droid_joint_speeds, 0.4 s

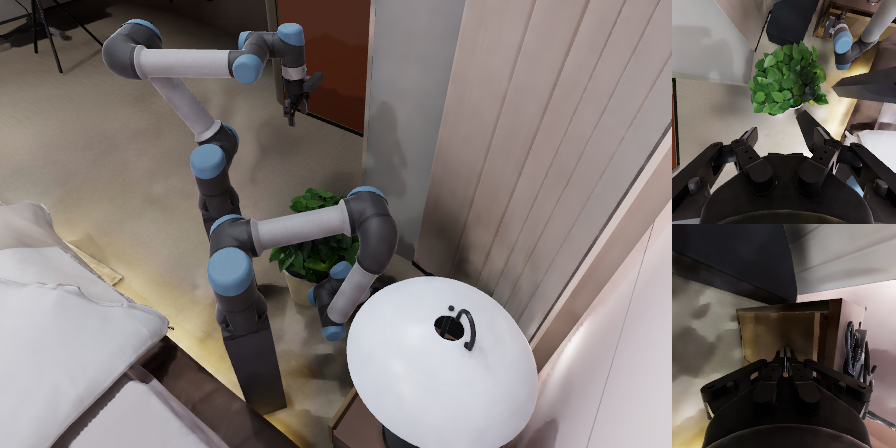R joints -187 -5 118 -238 -123 -52, 474 -305 285, 42 -60 -68, 39 -56 73, 1. L joints -204 -117 116 -89 -91 18, 328 252 862, 1 -2 -100, -66 -75 1, 85. Camera 45 -1008 1660, 22 66 -72, 95 -32 0

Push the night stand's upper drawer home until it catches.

[-0.08, -0.01, -0.04, 0.02, 0.05, -0.07, 1.00, 0.00, 0.00, 0.00, 0.00, 0.00, 0.00, 0.00]
